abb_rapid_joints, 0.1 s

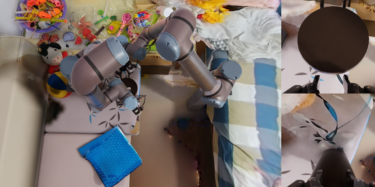R joints 150 -43 103 -137 -71 -132, 80 161 534, -40 -2 -92, 17 -98 -5, 48. L joints -50 -58 147 -163 -85 30, -99 131 537, 25 10 -96, 19 -98 -5, 48. Camera -435 43 2004, 26 1 -97, 2 -100 0
T_ROB_R: MoveAbsJ [150.0,-43.3,103.4,-137.0,-70.8,-132.1], vmax, fine, tool0;
T_ROB_R: g_MoveTo 48.2;
T_ROB_L: MoveAbsJ [-49.6,-58.2,146.6,-163.2,-84.8,29.6], vmax, fine, tool0;
T_ROB_L: g_MoveTo 48.1;

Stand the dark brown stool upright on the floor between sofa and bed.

T_ROB_R: MoveAbsJ [150.1,-42.4,103.3,-137.8,-70.8,-132.0], vmax, fine, tool0;
T_ROB_R: g_MoveTo 47.9;
T_ROB_L: MoveAbsJ [-49.7,-56.2,146.4,-165.1,-84.9,29.7], vmax, fine, tool0;
T_ROB_L: g_MoveTo 48.6;
